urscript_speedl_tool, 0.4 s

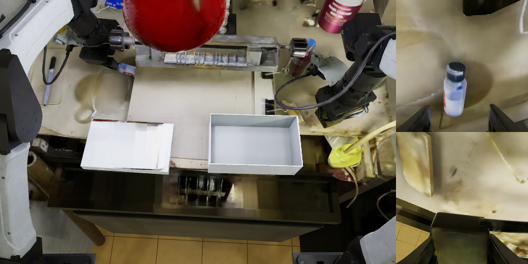R 307 639 330, 0 100 2, 92 -1 39, 42. L -196 652 487, 22 97 14, 23 -19 95, 49. Camera 705, 1 91 40, 100 -1 0

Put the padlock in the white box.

speedl(in_tool([-0.078, -0.152, -0.234, -0.04, 0.45, 0.55]), a=5) # right
rq_move(171) # right
speedl(in_tool([0.002, -0.013, 0.022, 0.01, -0.05, 0.00]), a=5) # left
rq_move(128) # left
